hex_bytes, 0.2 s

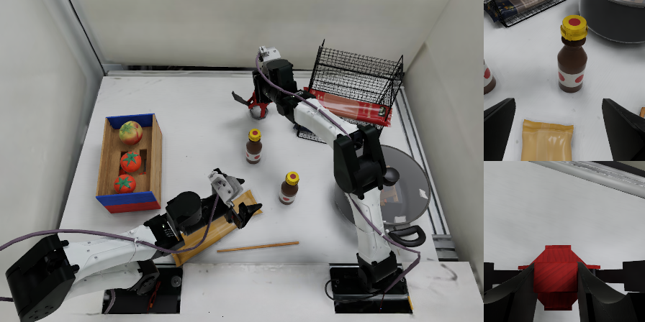R 69 825 736, -32 47 82, 93 1 36, 32. L 23 788 347, 83 9 55, 55 -1 -83, 79. Camera 951, 1 87 49, 100 -1 0

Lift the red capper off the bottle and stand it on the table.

80880A8028018087FE503800800800800800800170
